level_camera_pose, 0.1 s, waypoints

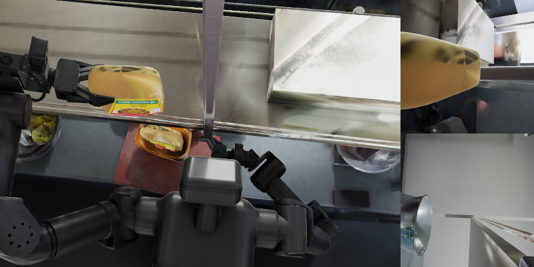R -41 1072 280, -99 -12 6, 7 -4 100, 106. L -221 661 339, 94 34 -1, -2 1 -100, 55. Camera 1416, -1 95 32, 100 1 0
R490768320401488506507496600106 L445665335594534499498501400055

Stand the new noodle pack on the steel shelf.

R490768320401488506507495600107 L446668350596528498497501400045
